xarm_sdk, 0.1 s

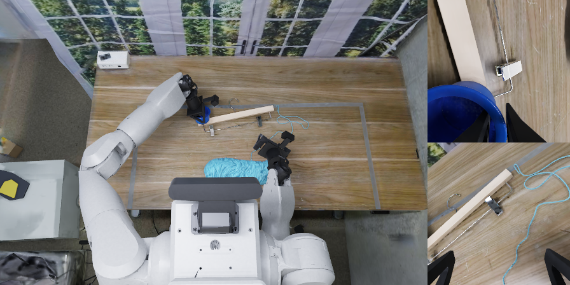R 443 -236 128, 77 1 -63, -33 -85 -41, 89. L 566 38 55, -40 -35 -85, -91 3 42, 16. Camera 48 10 1371, 30 -1 -95, -1 -100 1
right.set_servo_cartesian([442.5, -236.0, 127.6, -146.9, -40.8, -44.4])
right.set_gripper_position(841)
left.set_servo_cartesian([566.2, 38.5, 54.5, 153.9, -19.1, -82.8])
left.set_gripper_position(153)

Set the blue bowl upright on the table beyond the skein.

right.set_gripper_position(840)
left.set_servo_cartesian([567.1, 38.7, 57.0, 153.9, -19.1, -82.8])
left.set_gripper_position(0)
